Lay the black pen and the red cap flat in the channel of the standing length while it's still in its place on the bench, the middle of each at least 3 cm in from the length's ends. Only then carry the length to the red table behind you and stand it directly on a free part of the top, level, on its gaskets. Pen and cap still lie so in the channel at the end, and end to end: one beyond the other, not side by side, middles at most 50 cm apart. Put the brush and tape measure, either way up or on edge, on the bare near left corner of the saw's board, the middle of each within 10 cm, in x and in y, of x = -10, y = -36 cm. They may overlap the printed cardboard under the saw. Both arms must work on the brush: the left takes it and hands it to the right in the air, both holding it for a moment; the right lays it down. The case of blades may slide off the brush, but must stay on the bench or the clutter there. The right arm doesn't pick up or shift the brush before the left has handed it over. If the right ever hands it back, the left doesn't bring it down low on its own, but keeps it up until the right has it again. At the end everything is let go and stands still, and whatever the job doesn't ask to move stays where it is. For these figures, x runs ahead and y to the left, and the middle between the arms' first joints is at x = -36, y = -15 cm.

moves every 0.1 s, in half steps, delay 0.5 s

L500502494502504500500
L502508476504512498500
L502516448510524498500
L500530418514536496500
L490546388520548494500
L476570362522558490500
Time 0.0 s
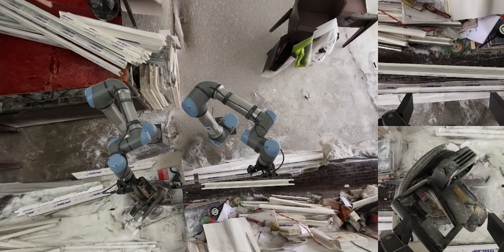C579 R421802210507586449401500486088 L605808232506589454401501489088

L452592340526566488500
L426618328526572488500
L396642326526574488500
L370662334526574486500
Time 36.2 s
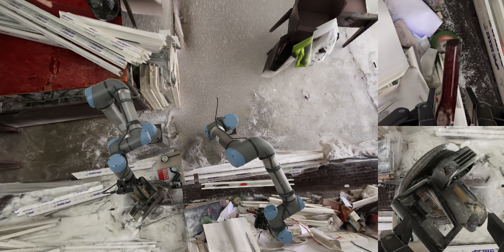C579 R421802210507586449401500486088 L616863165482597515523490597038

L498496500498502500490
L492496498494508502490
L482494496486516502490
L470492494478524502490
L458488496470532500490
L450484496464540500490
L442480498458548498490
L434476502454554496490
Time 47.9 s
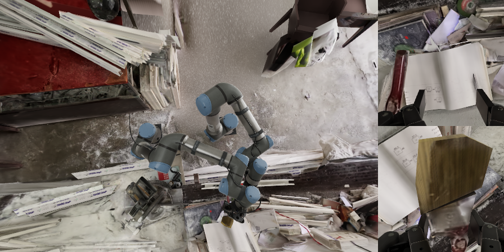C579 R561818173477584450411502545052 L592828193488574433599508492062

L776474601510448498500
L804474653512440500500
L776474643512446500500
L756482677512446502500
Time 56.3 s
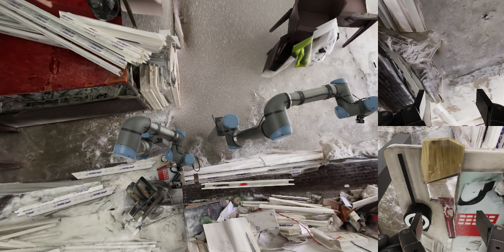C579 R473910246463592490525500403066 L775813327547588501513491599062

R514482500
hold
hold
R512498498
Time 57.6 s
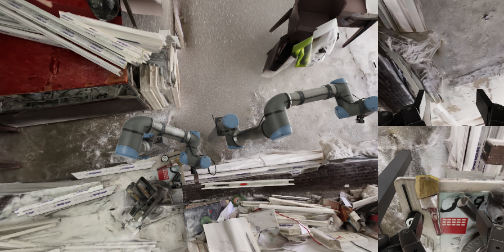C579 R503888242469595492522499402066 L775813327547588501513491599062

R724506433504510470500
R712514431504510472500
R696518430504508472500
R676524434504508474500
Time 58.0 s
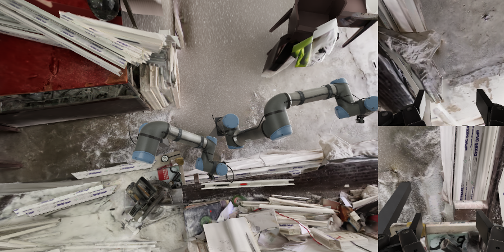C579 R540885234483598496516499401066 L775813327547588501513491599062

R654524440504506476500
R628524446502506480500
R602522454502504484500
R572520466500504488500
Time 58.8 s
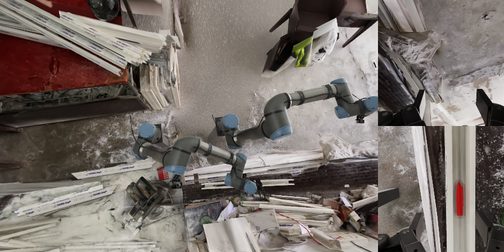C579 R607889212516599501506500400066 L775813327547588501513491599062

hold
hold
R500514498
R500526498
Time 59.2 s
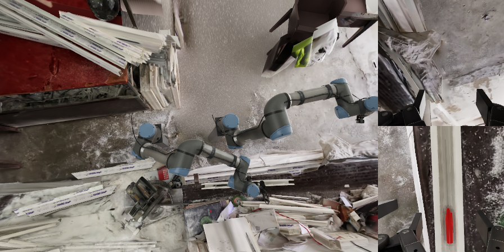C579 R615891208521598501505500400066 L775813327547588501513491599062

R500534500
R500536502
R500524502
R500526500
R498528500
R498538500
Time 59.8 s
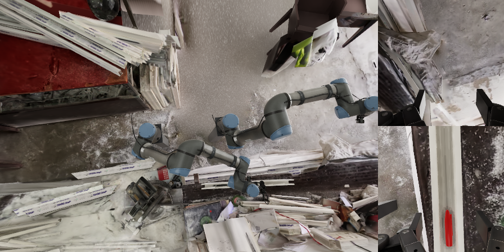C579 R615894208521598501505500400066 L775813327547588501513491599062

R498530502
R498518502500500500460
R500506502500500500460
R500504500500500500460
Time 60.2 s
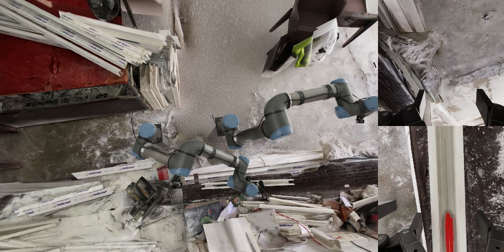C579 R615898208521598501505500400066 L775813327547588501513491599062

R500502500500500500460
R500502500500500500460
R500502500500500500460
R500502500500500500460
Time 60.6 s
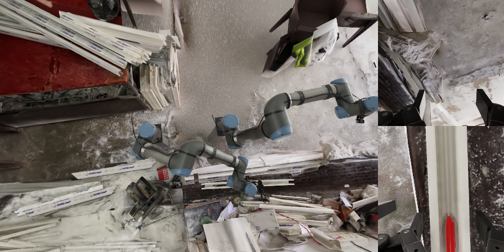C579 R615902208521598501505500400056 L775813327547588501513491599062

hold
hold
hold
hold
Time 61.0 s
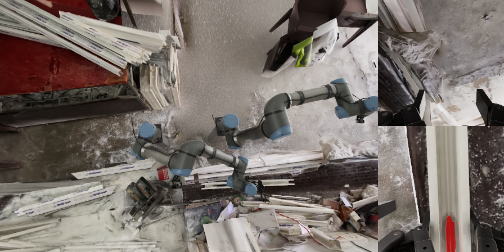C579 R615903208521598501505500400043 L775813327547588501513491599062

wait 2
R500470500
R500440500
R492398504
R486378506
R458378514
R440388520
R420398526
R418400526
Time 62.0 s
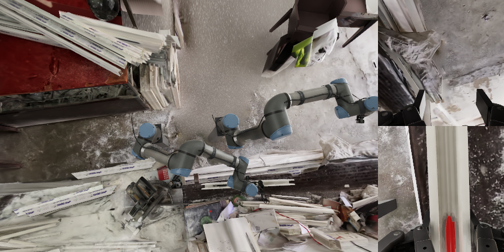C579 R615897208520598501505500400043 L775813327547588501513491599062

R416404528500498500490
R416402528
R416404528
R414404526
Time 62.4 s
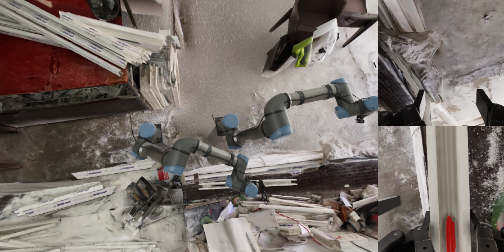C579 R607878211521598501505500400043 L775813327547588501513491599062

R416406526
R416406528498498498490
R416406528
R416406528
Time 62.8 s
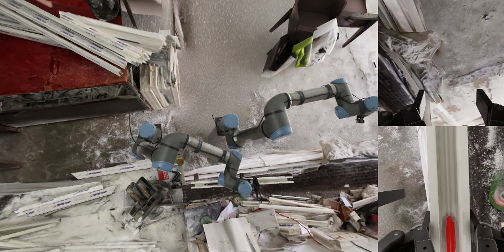C579 R592861216520598502506500400043 L775813327547588501513491599062

R416406528
R414406528
R414406528500498500490
R414406528
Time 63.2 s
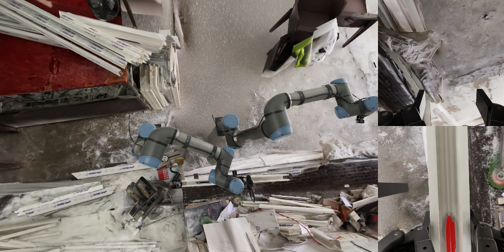C579 R577845220521598501506500400043 L775813327547588501513491599062

R416408528
R416406528
R416408528
R416406528
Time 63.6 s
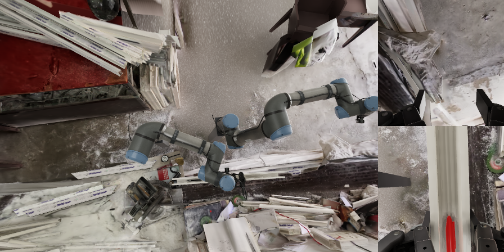C579 R562829225521598501507500400043 L775813327547588501513491599062

R430418524500498498490
R442432520
R468462510
R484482504
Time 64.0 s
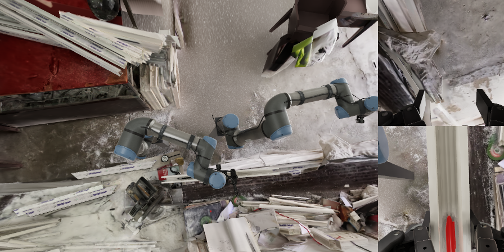C579 R547813230520598501508500400043 L775813327547588501513491599062

R500496500
R500496500
hold
hold
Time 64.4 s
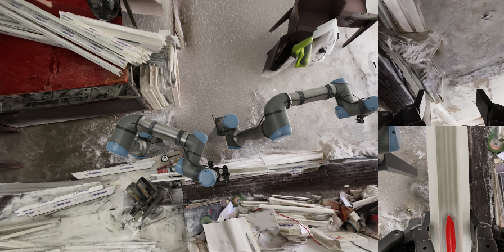C579 R535800234521598502509500400043 L775813327547588501513491599062

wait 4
R496500492
R484500472500506500490
R464502442500514500490
R440504412500522502490
R416506386500528502490
R388506366500534502490
R362506352500538500490
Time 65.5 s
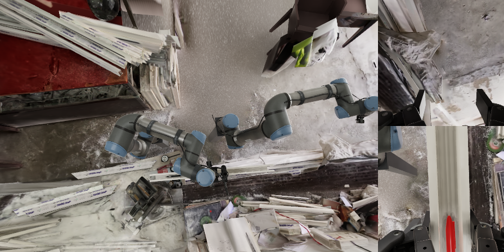C579 R534798234521598501508500400043 L775813327547588501513491599062

R334506346500544500490
R306506346500546500490
R278506353502552500490
R254506367500552500490
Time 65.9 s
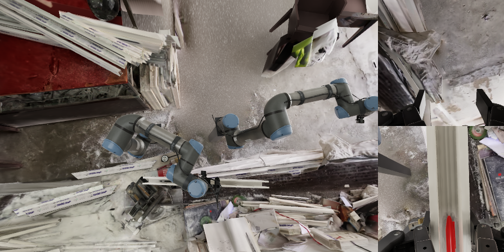C579 R522798218521598498495500400043 L775813327547588501513491599062

R234508389502556500490
R218508413500556500490
R208510441502556500490
R206508471500554500490
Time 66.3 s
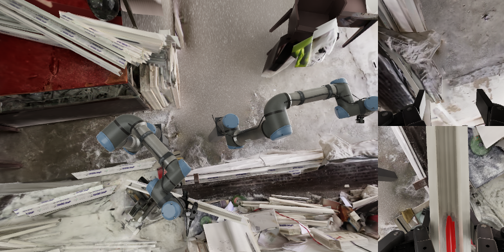C579 R491799190520598493468499405043 L775813327547588501513491599062

R210508499502554500490
R220508525500554500490
R234508547500550500490
R256508565500546500490
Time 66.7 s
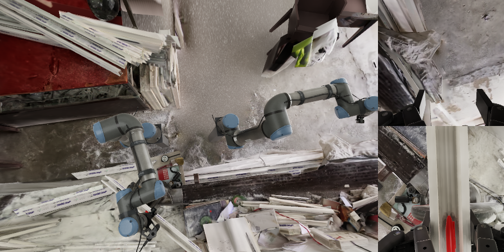C579 R443800171516598487437500422043 L775813327547588501513491599062

R282510577502542500490
R312506584502538500490
R342506582502532500490
R376506572500526500490
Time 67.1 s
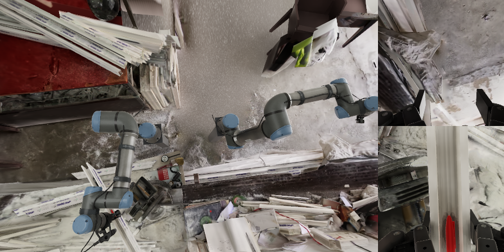C579 R391800172511598482415500447043 L775813327547588501513491599062

R412506556500520500490
R448504536500512500490
R478504518
R494504504
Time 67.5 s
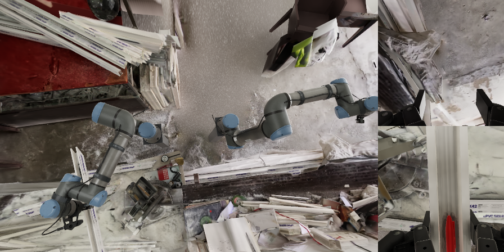C579 R353801185506598480404500471043 L775813327547588501513491599062

hold
hold
hold
hold
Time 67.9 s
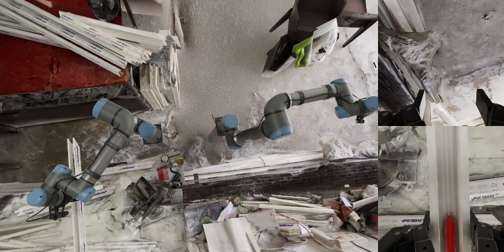C579 R338802195503598479402499482043 L775813327547588501513491599062

R490504502500502500490
R460508510500510500490
R414516522500518500490
R366528538500530500490
R324538560500538500490
R288550589500546500490
R258560627500554500490
R240572671500560500490
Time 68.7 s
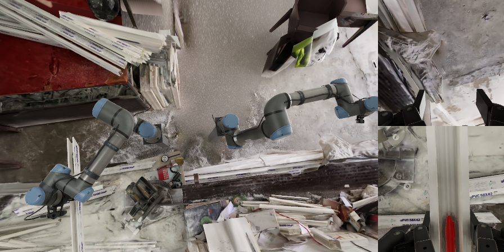C579 R333803196503598479401500486043 L775813327547588501513491599062

R330550624500540500490
R328558656500542500490
R316572704500548498490
R332564690500544500490
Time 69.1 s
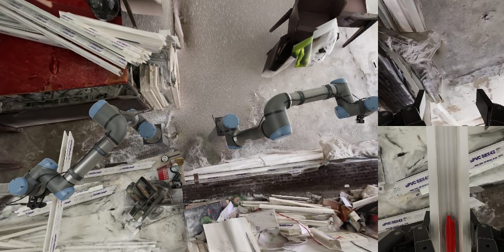C579 R301810208498598479400500510043 L775813327547588501513491599062

R351572714500544498490
R355584764500550500490
R369578746502546500490
R399580758500546500490
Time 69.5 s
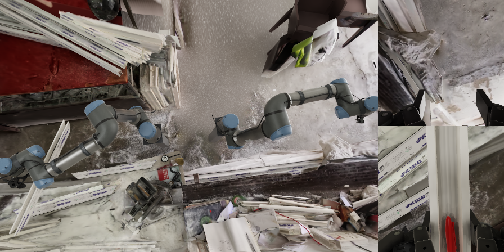C579 R265820235492598480407500538043 L775813327547588501513491599062

R419590794500548500490
R429582774500546500490
R461582766500542500490
R485588784498544500490
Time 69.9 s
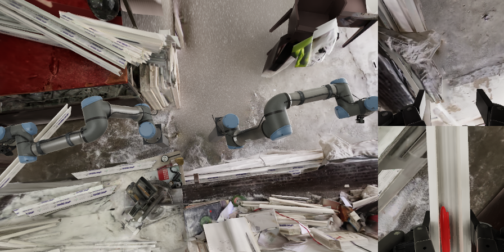C579 R235835279487598484424500565043 L775813327547588501513491599062

R489580762500540500490
R515576740500536500490
R531574736500536500490
R531568716500532500490
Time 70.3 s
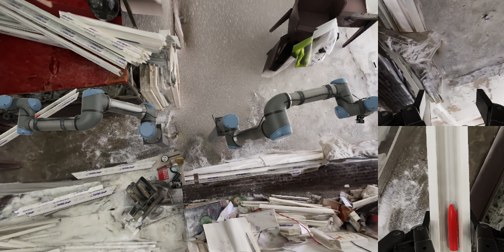C579 R222849325483598489443500582043 L775813327547588501513491599062

R540560678500526500490
R542554656500522500490
R558564684500528498490
R538538612500518500490
